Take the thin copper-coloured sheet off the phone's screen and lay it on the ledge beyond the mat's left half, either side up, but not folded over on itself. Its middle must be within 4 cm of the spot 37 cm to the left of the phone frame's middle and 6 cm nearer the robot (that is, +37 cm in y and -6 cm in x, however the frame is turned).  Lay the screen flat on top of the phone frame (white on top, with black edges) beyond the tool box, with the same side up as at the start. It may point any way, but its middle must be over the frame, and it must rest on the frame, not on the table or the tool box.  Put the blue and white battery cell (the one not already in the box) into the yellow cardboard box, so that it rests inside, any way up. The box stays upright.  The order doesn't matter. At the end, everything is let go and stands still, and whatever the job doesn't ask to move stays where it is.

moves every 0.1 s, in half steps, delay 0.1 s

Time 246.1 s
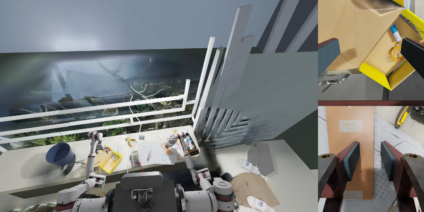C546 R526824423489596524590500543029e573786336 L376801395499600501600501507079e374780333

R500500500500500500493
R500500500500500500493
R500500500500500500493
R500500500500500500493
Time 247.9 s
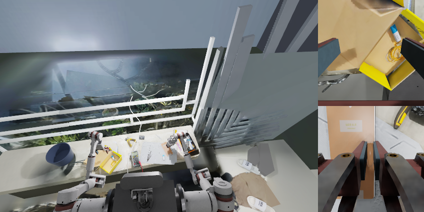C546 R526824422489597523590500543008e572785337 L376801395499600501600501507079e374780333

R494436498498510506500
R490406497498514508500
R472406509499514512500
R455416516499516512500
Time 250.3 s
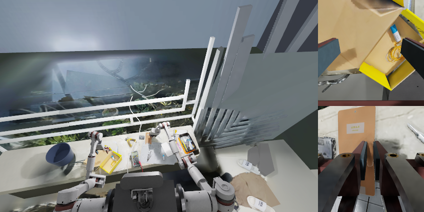C546 R481823452471592525596529502008e546764356 L376801395499600501600501507079e374780333

hold
hold
R502500500500500502540 L500500500500500500460
R502500500500500502540 L500500500500500500460
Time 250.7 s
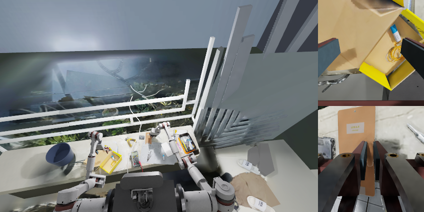C546 R481823452471592525596529502020e547764356 L376801395499600501600501507069e374780333

R500502498500500500540 L500500500500500500461
R500500500500500500539 L500500500500500500481
R500500500500500500526
R500500500500500500512
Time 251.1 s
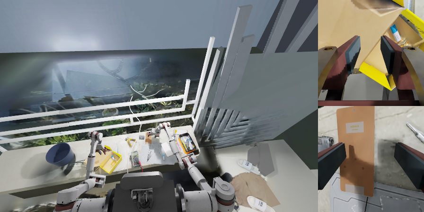C546 R482823452471592525596529502076e547764356 L376801395499600501600501507029e374780333

hold
hold
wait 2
R502488500498498498500
R504474498498496496500
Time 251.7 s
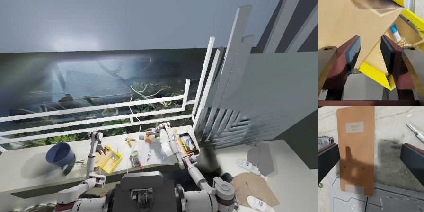C546 R482823451471593525596529502078e547764357 L376801395499600501600501507029e374780333

R508444498498492494500 L514498495
R514422495494488492500 L527494489
R539422490495486490500 L559490477
R565428485495482488500 L584486466500500498500
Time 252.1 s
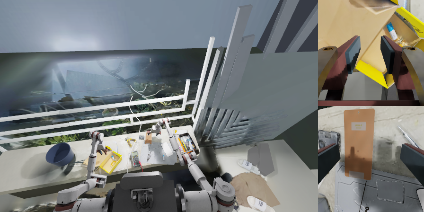C546 R486809449475595518597523510078e549758362 L382799392499600501600501508029e379781333

R589450481495482486500 L604482461500500496500
R603470477495484486500 L612480458e592508495
R610486474495484488500 L616480458500502496500
R610498472493484488500 L618480460500502494500
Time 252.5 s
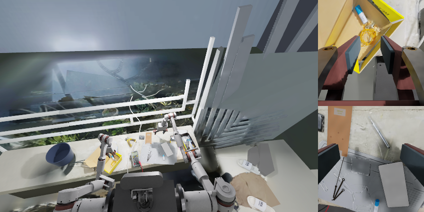C546 R507801444483598511596514523078e558758365 L405795383501600501600499509029e396783332

R612502470493484488500 L620484470
R612502470495484488500 L623490480500502496500
R610504470495486486500 L625494492
R608504470493486486500 L624498502500500496500e548486504
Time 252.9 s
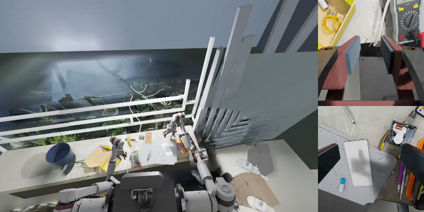C546 R531801436492600504594506535078e570762364 L431792379503600501600496508029e413782331

R589502475495488490500e538512492 L624504510e531484512
R573502482496490492500e529512489 L617510514
R545502486496494496500 L617514522500502498500
R528500491498498498500 L617520528e525476519
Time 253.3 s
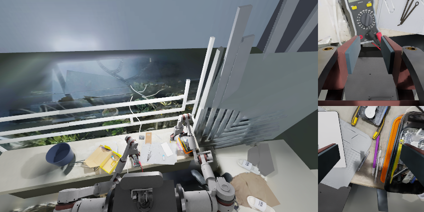C546 R546801432499600500591501542078e577764363 L455795382505600501599495509029e421778332

R512500497 L615524528498500496500e504470538
R504502500 L611522532
L609522532
L613522532502500498500e497440566
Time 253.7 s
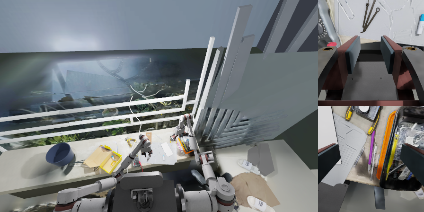C546 R548801431499600499590501543078e579764363 L481800388508600500599492509029e425771339

L605530531e495434566
Re488502497 L598538533500500500500
Re486504497 L579546526
L555550521502500500500
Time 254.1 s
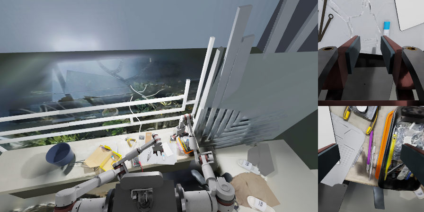C546 R549802431500600499590501543078e579764363 L506809395511599500599489510029e426757352

L535536514
L516522509
L508510504
hold
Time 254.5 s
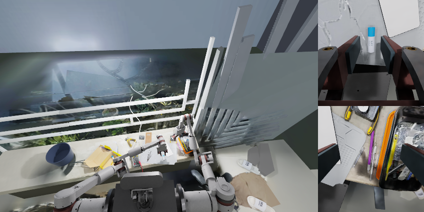C546 R549802431499600499590501543078e578765362 L511815397511599501599489510029e427750356

hold
hold
L504514496
L508530492
L506540492498498500500
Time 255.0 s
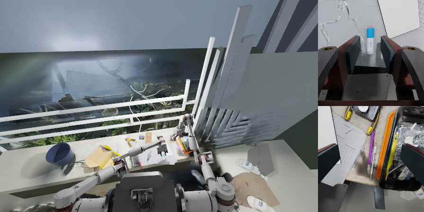C546 R549802431499600499590501543078e578765362 L513817397511599501599489510029e427750356

L504544494
L502532496
L500520498
L500508500
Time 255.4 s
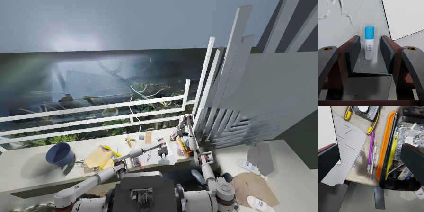C546 R549802431499600499590501543078e578765362 L513824396511599501599489511029e427752355

hold
hold
hold
L500502500500500500479
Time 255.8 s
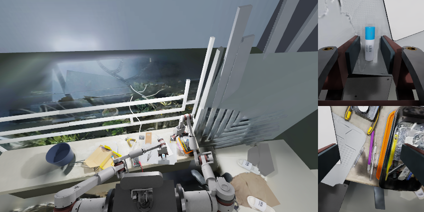C546 R549802431499600499590501543078e578765362 L513825396511599501599489511029e427752355

L500500500500500500479
L500500500500500500488
hold
hold
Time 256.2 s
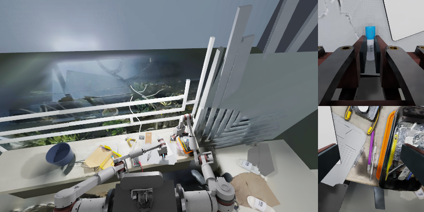C546 R549802431499600499590501543078e578765362 L513825396511599501599489511009e427752355

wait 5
L498490500
L498482498
L496466498
L494452498
L496460500e502502496
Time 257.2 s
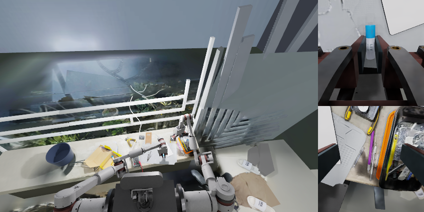C546 R549802431499600499590501543078e578765362 L513818395511599500599489510012e427751356

L496472502e504506494
L498488498
L502496498500500500505
hold
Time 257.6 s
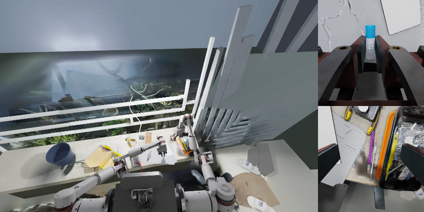C546 R549802431499600499590501543078e578765362 L512815395511599500599489511013e427751356

hold
hold
L500486500500498500500
L500472500500496500500
L478462497500492500500
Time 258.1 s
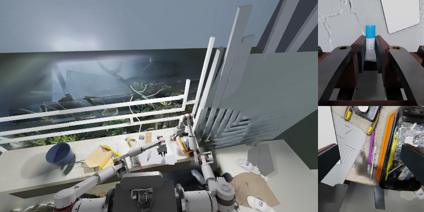C546 R549802431499600499590501543078e578765362 L512812395511599500599489512013e425751357

L456458492500488502500
L423472484500486502500
L397482477500486502500e433562483
L385488474500484502500e431566472
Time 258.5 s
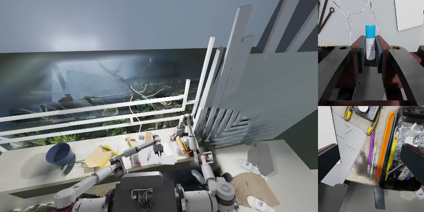C546 R549802431499600499590501543078e578765362 L496804392508600502597492522013e416755357

L389486470498482500500
L385486472498484502500
L383486472500484502500
L383486472500482502500e442546465
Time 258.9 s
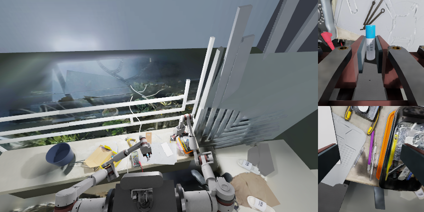C546 R549802431499600499590501543078e578765362 L471800385507600502594493535013e400766351

L383486472498482502500e450544461
L385490476498482502500
L383492482500482502500
L380496488500484502500
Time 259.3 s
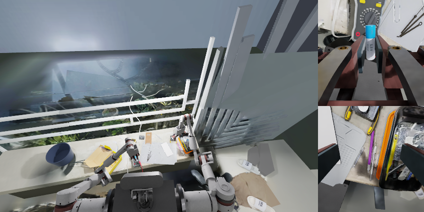C546 R549802431499600499590501543078e578765362 L446797380505600502588494547013e387774344

L380500492498484504500e438522463
L378508494498482504500e438524457
L382514496500482502500
L380522498500482502500
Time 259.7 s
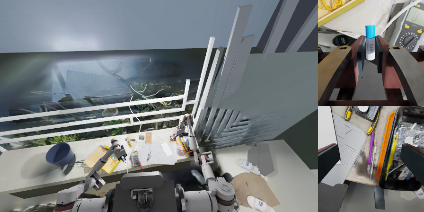C546 R549802431499600499590501543078e578765362 L419799379503600502581497558012e377780335

L380528498498482502500
L394528495500482500500e610562424
L410528493500482498500e555536447
L433536488498484498500e478516463
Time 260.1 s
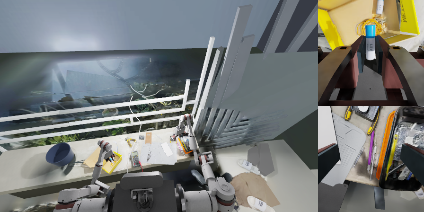C546 R549802431499600499590501543078e578765362 L397803379500600502575499566012e382788323

L434536493498490502500
L463554488
L483570485
L493564488
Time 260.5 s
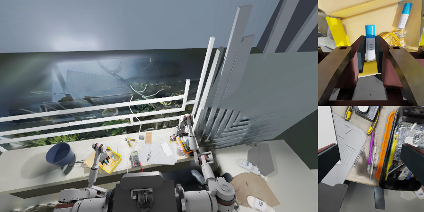C546 R549802431499600499590501543078e578765362 L387813378501600501570499571012e378791315

L498552494
L500534496e515510477
L498520496e519508485
L502508498
